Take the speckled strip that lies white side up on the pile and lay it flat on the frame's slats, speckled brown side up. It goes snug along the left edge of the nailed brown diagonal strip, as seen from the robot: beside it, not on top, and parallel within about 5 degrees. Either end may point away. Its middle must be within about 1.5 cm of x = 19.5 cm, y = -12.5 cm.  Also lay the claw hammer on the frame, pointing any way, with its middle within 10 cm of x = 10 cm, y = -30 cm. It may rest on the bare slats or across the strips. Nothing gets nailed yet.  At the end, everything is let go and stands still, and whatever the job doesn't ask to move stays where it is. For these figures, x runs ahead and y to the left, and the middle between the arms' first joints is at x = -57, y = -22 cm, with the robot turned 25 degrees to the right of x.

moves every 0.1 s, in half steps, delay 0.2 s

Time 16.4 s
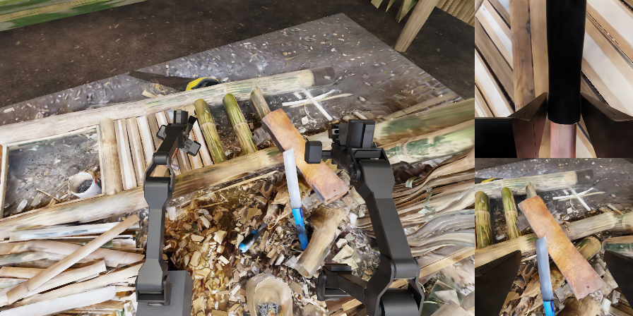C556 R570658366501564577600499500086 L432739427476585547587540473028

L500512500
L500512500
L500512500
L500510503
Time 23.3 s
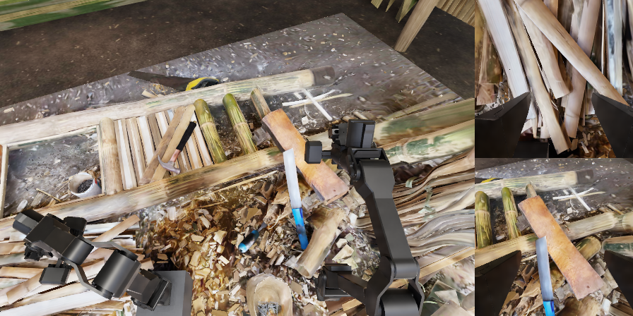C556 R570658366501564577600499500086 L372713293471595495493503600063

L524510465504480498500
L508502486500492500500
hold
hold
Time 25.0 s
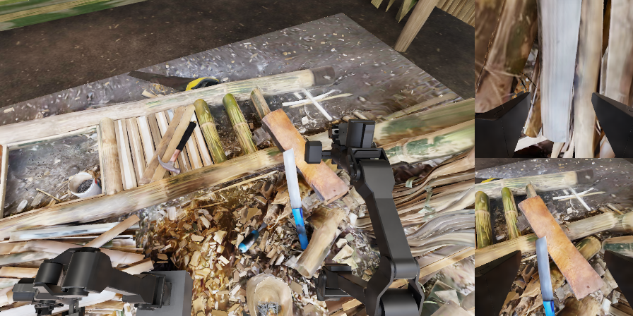C556 R570658366501564577600499500086 L372743270479598500473494596063

hold
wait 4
L497502500
L497508500500502497500
L496508499
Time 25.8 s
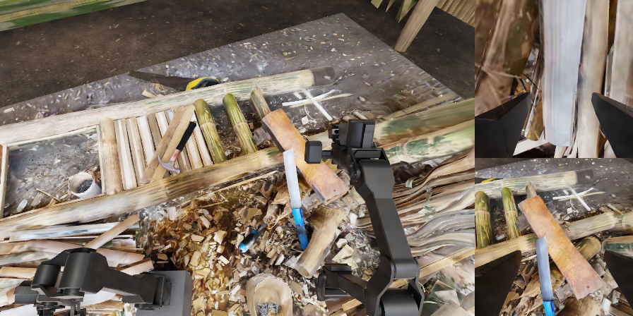C556 R570658366501564577600499500086 L373744270479598500474494596063

L496508499501500499500
L496506499
L496508499501500499500
L496508499
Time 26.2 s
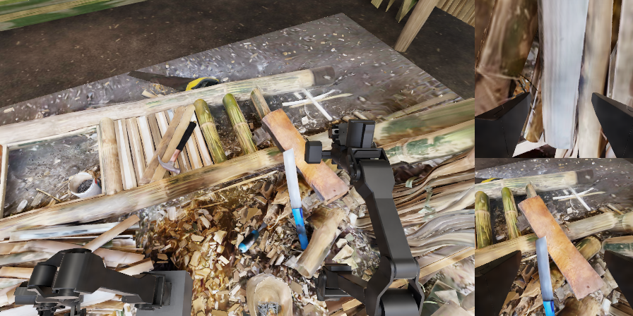C556 R570658366501564577600499500086 L372746270481598501474494596063

L496508499501500499500
L496508499
L496506499500500497500
L496508499
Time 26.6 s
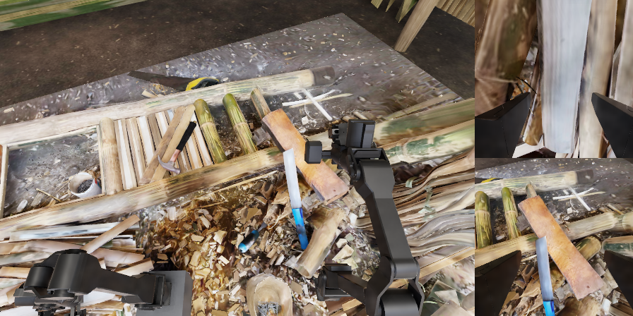C556 R570658366501564577600499500086 L372748269482598502474494596063

L496508499
L497510500
L496508499501500499500
L496504499
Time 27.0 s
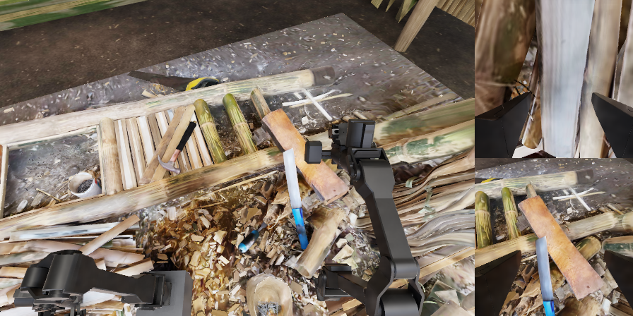C556 R570658366501564577600499500086 L371749269483599502474494596063

L496504499
L497506500
L497508500
L497508500
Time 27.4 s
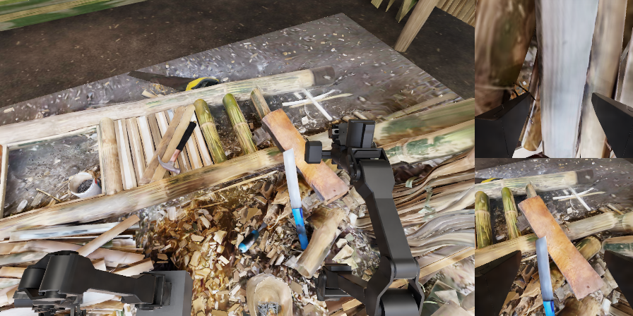C556 R570658366501564577600499500086 L371751269484599502473494596063

L499508499
L499508499
L496508499
L497508500
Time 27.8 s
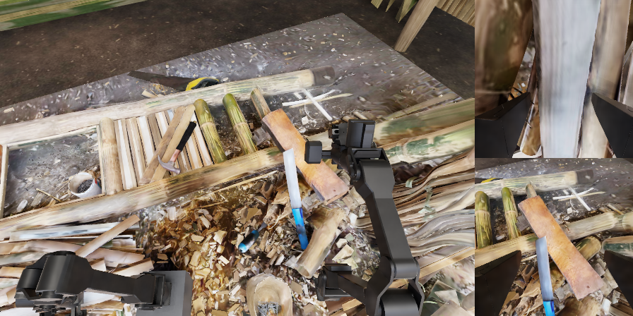C556 R570658366501564577600499500086 L371752269484599502474494596063

L497506500
L497504500
L500500500
L500500500
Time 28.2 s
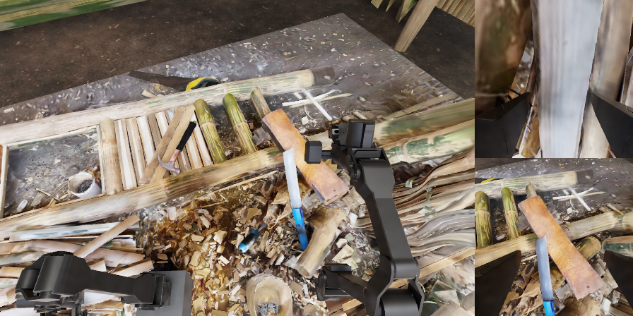C556 R570658366501564577600499500086 L370753269484599503474493596063

L499498499
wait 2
L500498500500500500460
L500498500500500500460
L499500499500500500460
L500500500500500500460
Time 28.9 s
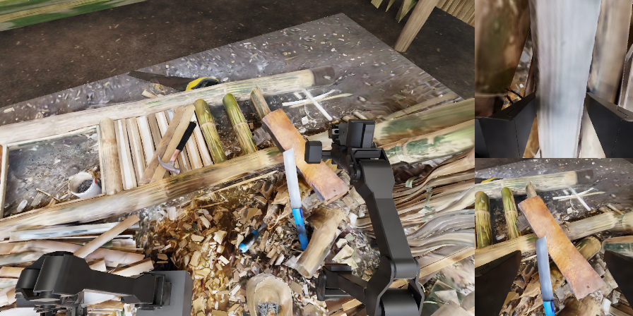C556 R570658366501564577600499500086 L370753270484599503474493596045

L500500500500500500460
L500500500500500500460
L506476500
L508452500
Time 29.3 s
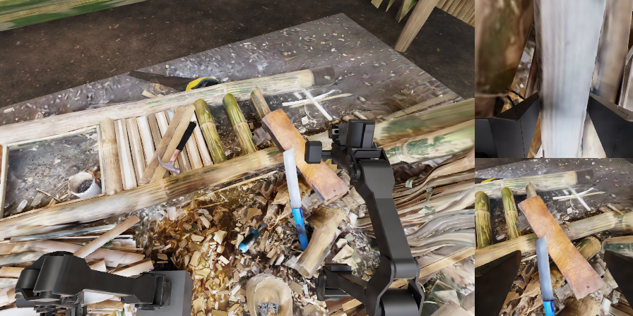C556 R570658366501564577600499500086 L370753270484599503473493596042

L506430500
L506422500
L499412499
L500408500
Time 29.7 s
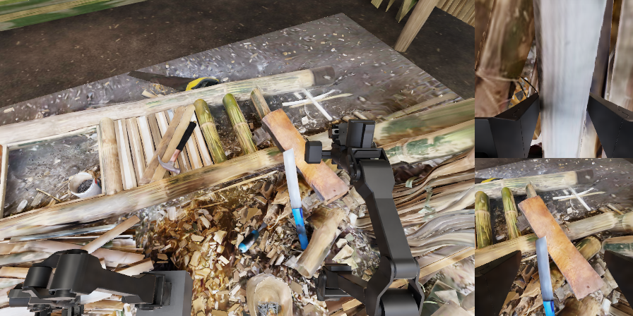C556 R570658366501564577600499500086 L372743270485599503473493596042

L500444500
L500480500
hold
hold
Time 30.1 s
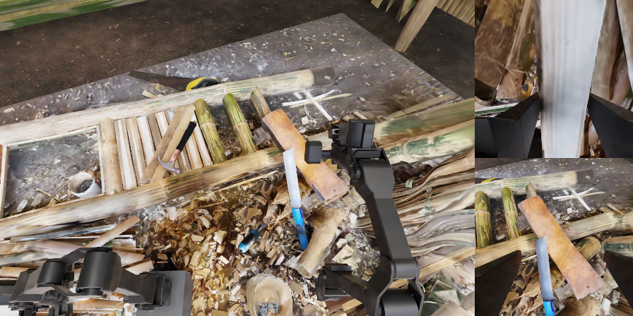C556 R570658366501564577600499500086 L372729269485599503473493596042

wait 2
R497502503
R492504509501498499500
R484510518504494498500
R473514527507490495500
R462520533508488494500
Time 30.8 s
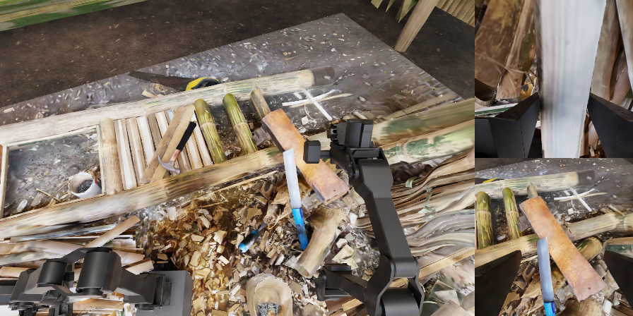C556 R569659367500563577600499502086 L372729269485599503474493596042

R450524536511486494500
R443528538513484495500
R435534538514482494500
R425538534515480492500
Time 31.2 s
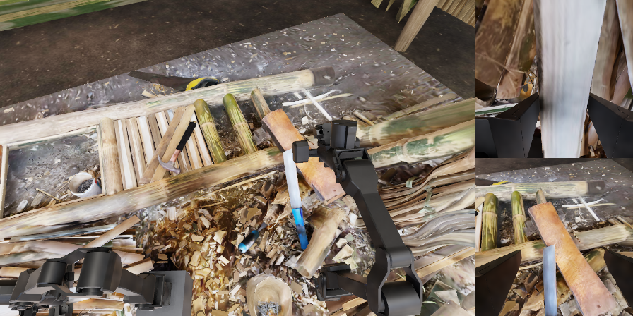C556 R561663373495558581599495510086 L372729269485599503474493596042

R419540529515480492500
R412540522517478494500
R407544512518478495500
R404542501520478496500
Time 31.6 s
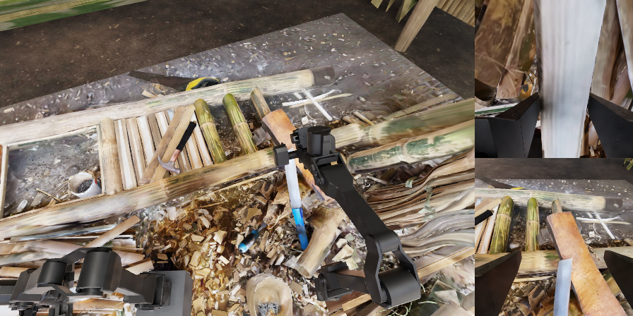C556 R546671379486550585597488523086 L372729269485599503474493596042

R405542491520478496500
R404542480518478498500
R410540468520478499500
R415538459520478499500
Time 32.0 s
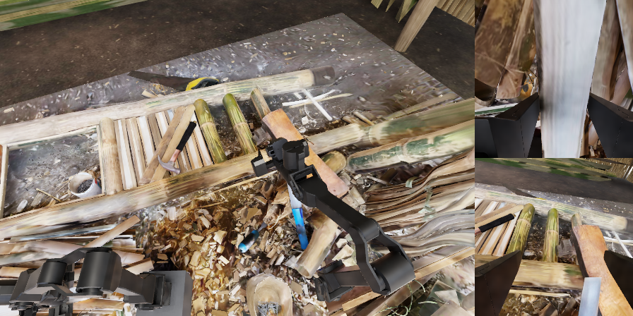C556 R527680379473539588591482536086 L372729269485599503474493596042

R423534453518480501500
R431530447517482502500
R438528443517482502500
R448524441514482502500
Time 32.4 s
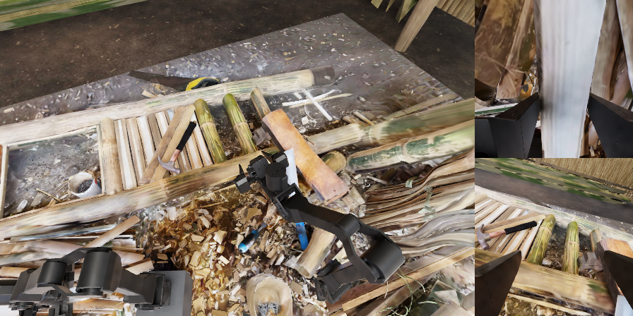C556 R510687371460527587585476547086 L372729269485599503474493596042

R455520442514484502500
R465514446513486504500
R474514451511488502500
R480508457509490502500
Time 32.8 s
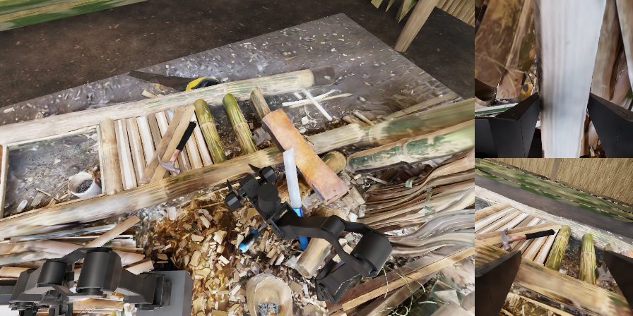C556 R500691359449517584580473554086 L372729269485599503474493596042

R484508464506492503500
R491506475504494501500
R494502486
R498502493
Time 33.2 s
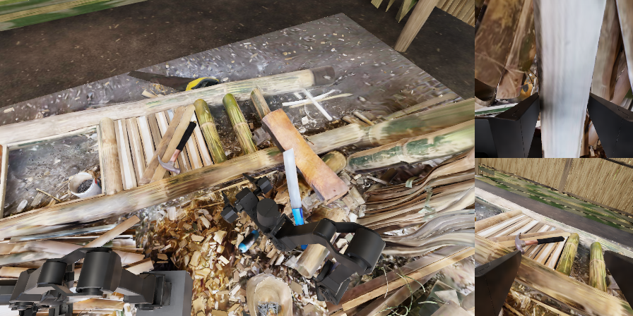C556 R496693351443511581576471558086 L372729269485599503474493596042

hold
hold
hold
hold
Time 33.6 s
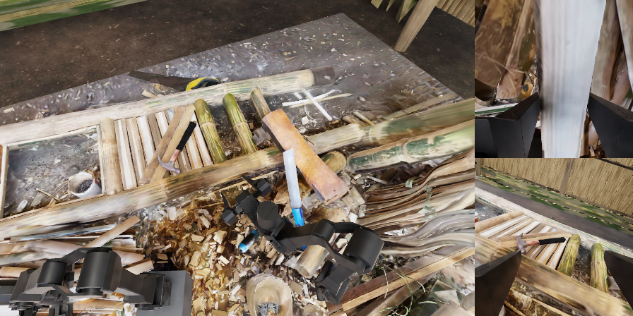C556 R496693350442511581576471558086 L372729270484599503474493596042

L497500503
L494496516501504501490
L486492536503510500490
L480488555503514500490
L479484573506516500490
L481480591506520500490
L486476607506524497490
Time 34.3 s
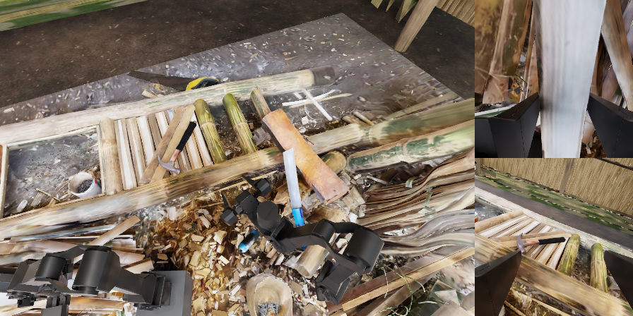C556 R496693350443511581576470558086 L369728275484599504479492598042

L492472623507528498490
L504470640508530497490
L520470652508532494490
L539468661507534493490
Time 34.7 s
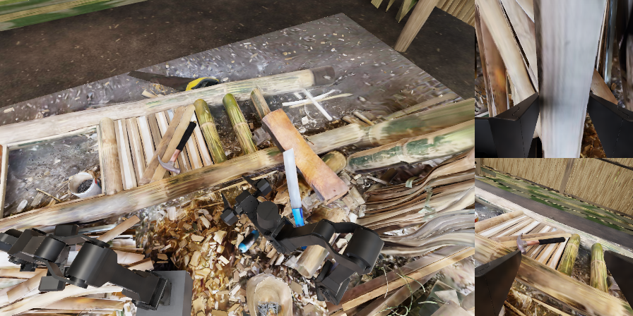C556 R496693350443511581576470558086 L366723299487598512498488599042

L560466665507536493490
L583466664507536493490
L604464662505538491490
L625466651504538490490
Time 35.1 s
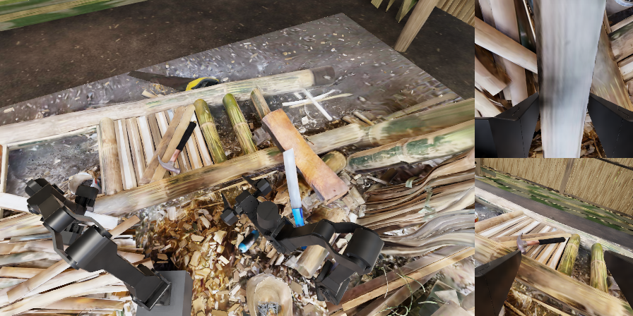C556 R496693350443511581576470558086 L373717328494598518518483597042

L644466639504538490490
L659466623501536490490
L670468602501536490490
L677468582501536490490
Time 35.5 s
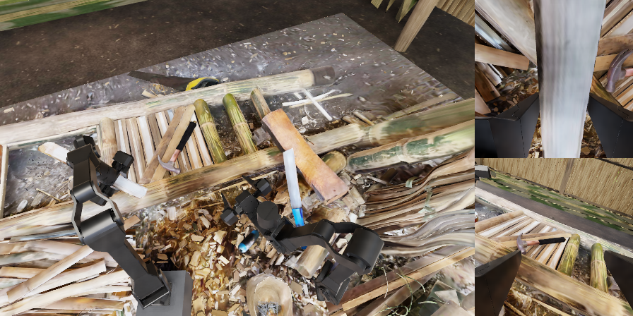C556 R496693350443511581576470558086 L400709361507598521544478587042

L678470561498532490490
L676472543497530492490
L665478525497528492490
L653478511498528493490
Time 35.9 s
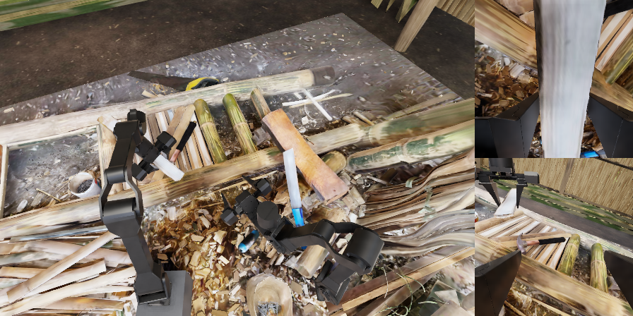C556 R496693350443511581576470558086 L431704376517597519560475576042

L634482499497524494490
L616484493497520494490
L592488489496514496490
L566492490497510497490
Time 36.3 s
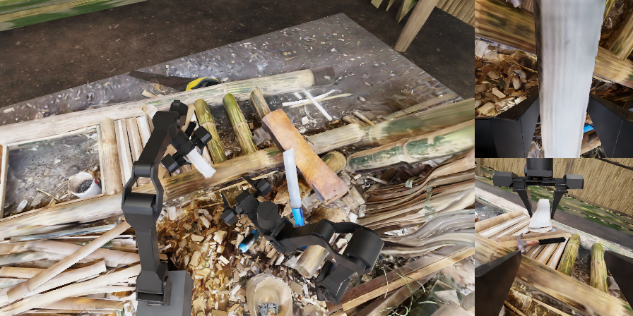C556 R496693350443511581576470558086 L465699379525596512573473563042

L538494494499506499490
L514498497
hold
hold
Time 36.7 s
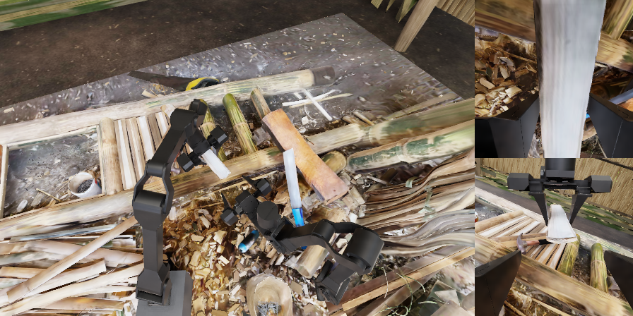C556 R496693350443511581576470558086 L476698378527596509576473559042

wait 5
R490500510
R468498538499500501500
R445498569497500503500
R434502586497500506500
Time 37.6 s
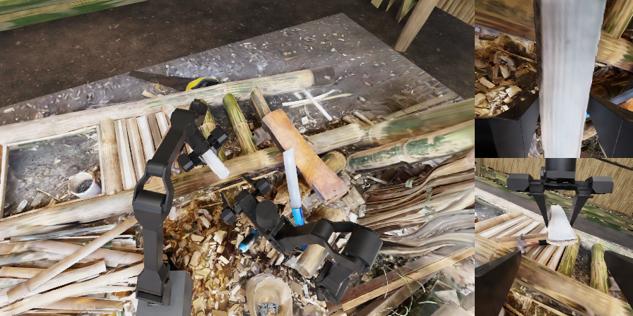C556 R495693352443511581576471558086 L476698377527596509576473559042

R441508584496500504500
R461508560
R484504526
R496502504
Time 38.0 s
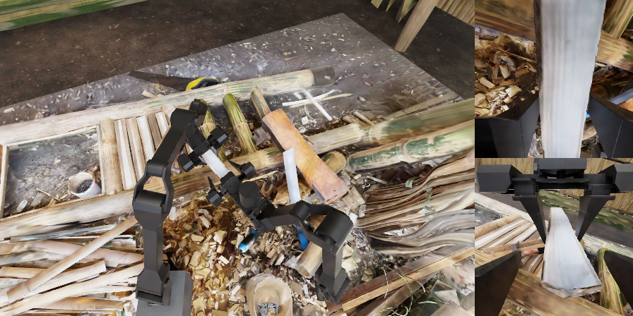C556 R483694367443511581577474558086 L476698377527596509576473559042

hold
hold
hold
hold
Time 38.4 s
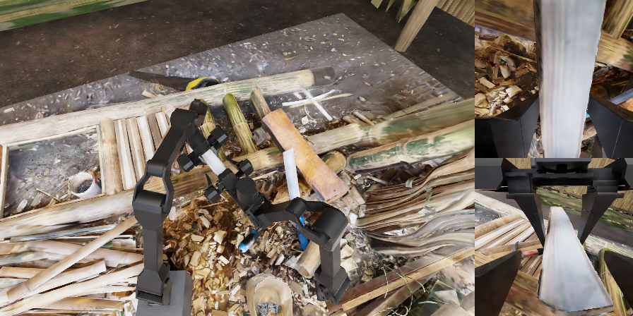C556 R482695369442511581577474558086 L476698377527596509576473559042

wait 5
R500500500500500500460
R501500501500502500460
R500500500500500500460
R500500500500500500460
R499500499500500500460
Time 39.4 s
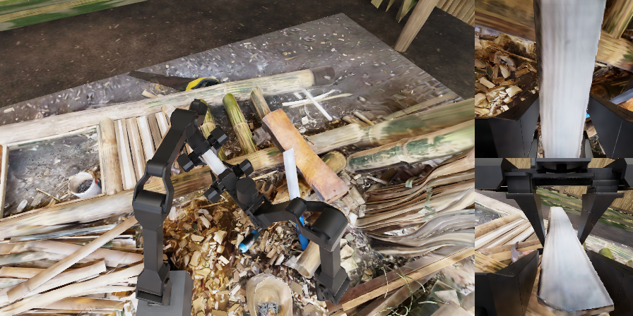C556 R482695369443511581577474558046 L476698377527596509576473559042

R500500500500500500460
R500500500500500500460
R500500500499500501460
hold
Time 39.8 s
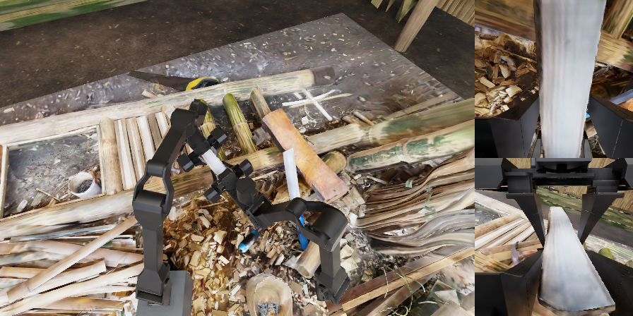C556 R482695369443511581577474558041 L476698377527596508576473559042

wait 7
L500502500500500500527
L500500500500500500527
L500500500500500500526
L497500500500500500506
hold
hold
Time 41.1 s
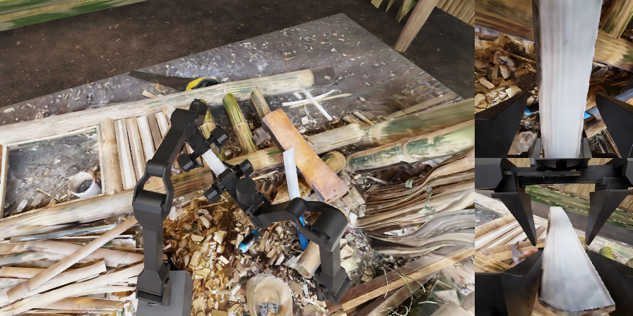C556 R482695369443512581577475558041 L476698377527596509576473559069

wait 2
R500500500475504536490 L499500504504498504500
R500500500449506573490 L495502506507496507500
R500498500434508592490 L493502510510496507500
R500502500434508592490 L493500510512496508500
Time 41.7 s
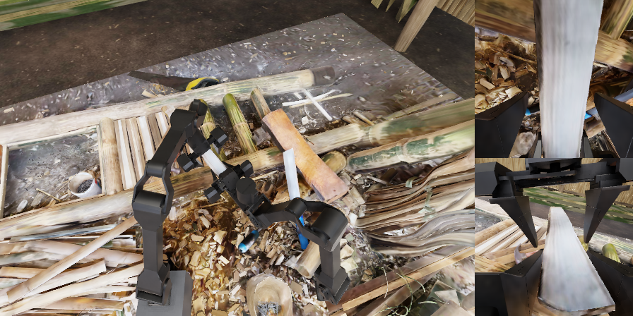C556 R482695369443512581581493558041 L476698378526596510576473558068

R500502500436508590490 L493500510512496508500
R500498500434508592490 L493500510512496508500
R500500500436508590490 L495500509510496507500
R500500500437508586490 L495502509509498508500
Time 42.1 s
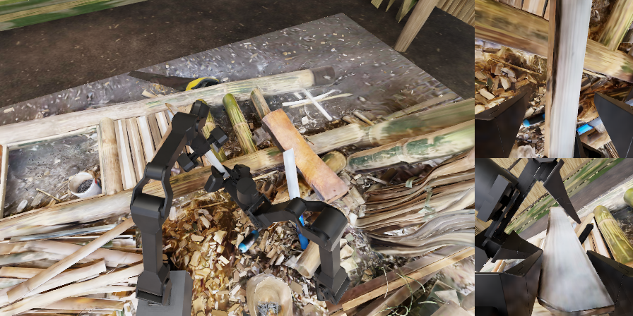C556 R482695369443512581566566537041 L475698380520596518576473558068

R499500499461504554490 L495500506506498505500
R499500499462504552490 L495498506507498504500
R500498500453506566490 L495500506509498505500
R500498500458506557490 L497502506506498505500
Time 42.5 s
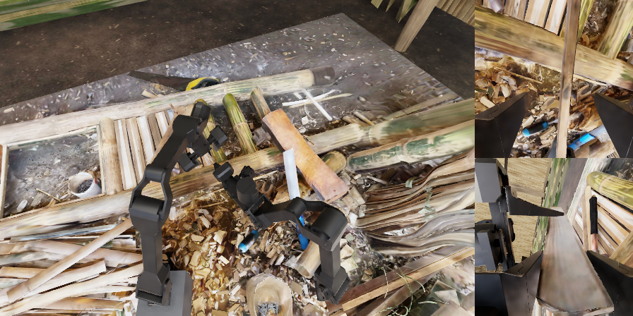C556 R482695369442512581525597503041 L474698381516596524577473558068

R500500500458506557490 L495502506506496505500
R499498501453506568490 L493500507507496507500
R499496501458506560490 L495500506506498505500
R500500500458504557490 L495500506507498504500
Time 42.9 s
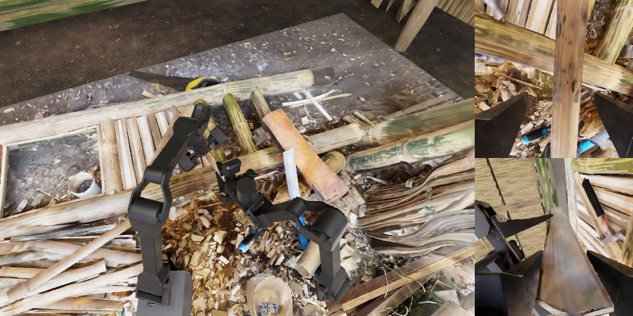C556 R482695369442512581483595474041 L473699382512595528576473558068

R500498500452506567490 L496500507509496505500
R500496500460506558490 L496500507507496504500
R500500500460506558490 L495500506506496505500
R501500501452506567490 L493500507507498507500
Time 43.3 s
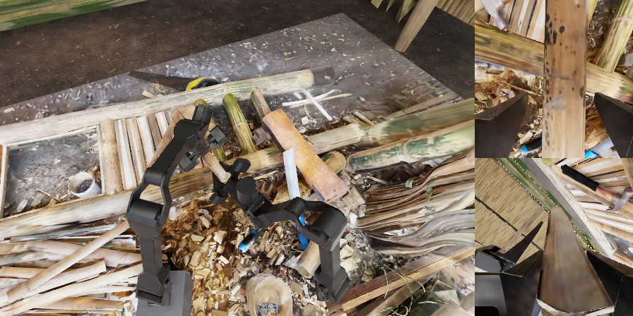C556 R482695369442512581444565450041 L472699384508594534576473559068

R500500500458504557490 L497500506507498504500
R499500499483502525490
hold
hold
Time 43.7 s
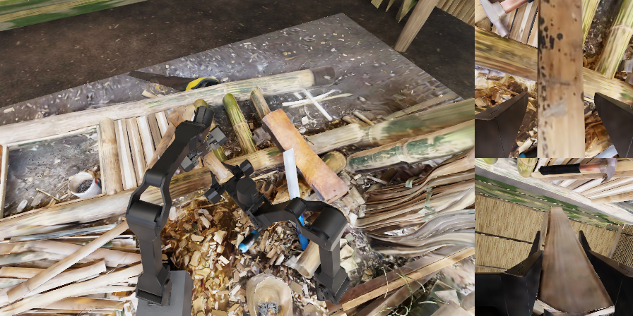C556 R482695369442512581423526441041 L471699385504593537576473558068

hold
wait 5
L500504500500502497490
L497508500500502494490
L499508501501504493500
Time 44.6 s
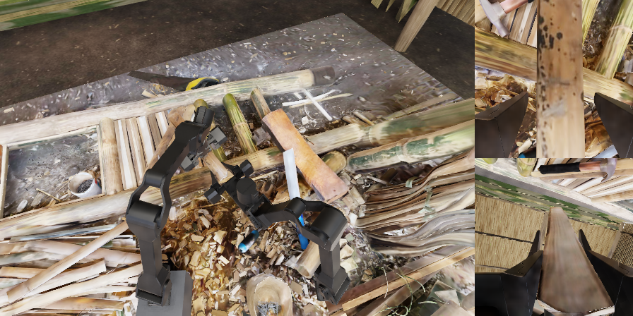C556 R482695369442511581423525441041 L471699385504593538576473558068

L499506501501504493500
L499504499501502496460
L499502499500500497460
L501500499500500500460
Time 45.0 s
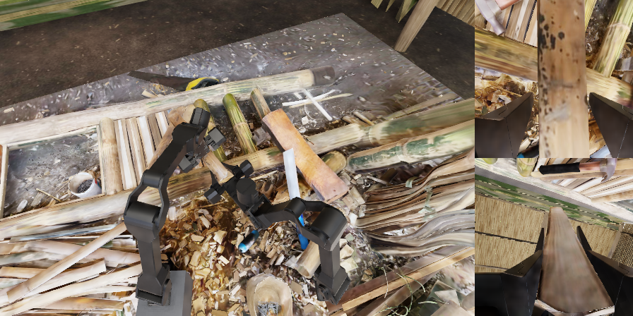C556 R482695369442511581423525441041 L470700385509592538576469557051

L500500500500500500460
L500500500500500500460
L503500500500500500460
hold
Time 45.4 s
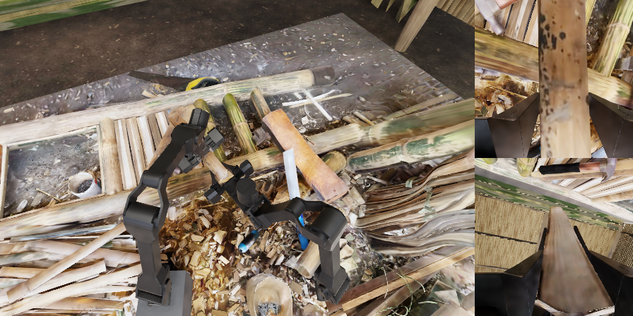C556 R482695369442511581423525441041 L470700385509592538576468557043

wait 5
R499498501500500500522
R500500500500500500522
R500500500500500500521
hold
hold
hold
